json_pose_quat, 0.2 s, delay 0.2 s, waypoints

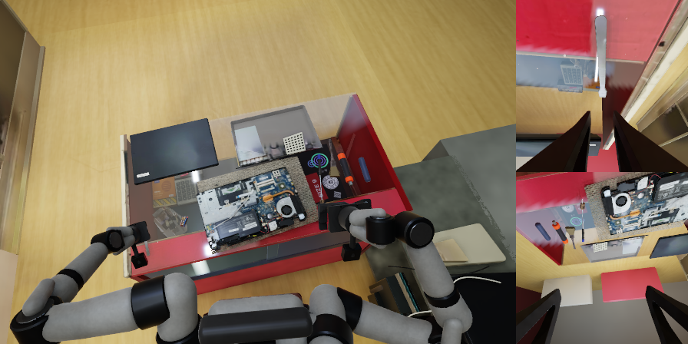R 282 -229 361, 58 8 -81, -6 100 5, 89. L 344 413 67, 37 11 -92, -28 96 0, 23. Camera -15 -18 1162, 47 -1 -88, -5 -100 -2
{"right": {"position": [0.282, -0.229, 0.361], "rotation": [0.303, -0.023, 0.952, 0.033], "gripper": 0.089}, "left": {"position": [0.344, 0.413, 0.067], "rotation": [0.194, -0.138, 0.971, 0.029], "gripper": 0.023}}

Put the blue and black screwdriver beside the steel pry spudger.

{"left": {"position": [0.342, 0.413, 0.067], "rotation": [0.184, -0.141, 0.972, 0.030], "gripper": 0.024}}
